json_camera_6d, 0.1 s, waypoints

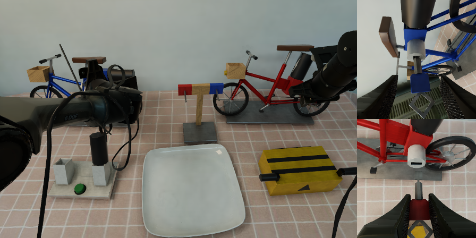R 342 -48 600, 10 35 93, 99 -10 -7, 24. L -238 -90 605, -62 -31 72, 4 90 43, 57. Camera 541, -2 -70 -72
{"right": {"position": [0.342, -0.048, 0.600], "rotation": [-0.068, -0.931, 0.359, 0.993, -0.098, -0.067], "gripper": 0.024}, "left": {"position": [-0.238, -0.090, 0.605], "rotation": [0.784, -0.295, 0.546, 0.042, 0.903, 0.429], "gripper": 0.057}}

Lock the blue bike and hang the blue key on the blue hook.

{"right": {"position": [0.342, -0.048, 0.600], "rotation": [-0.073, -0.933, 0.352, 0.993, -0.101, -0.060], "gripper": 0.000}, "left": {"position": [-0.236, -0.094, 0.613], "rotation": [0.800, -0.296, 0.523, 0.051, 0.900, 0.432], "gripper": 0.046}}
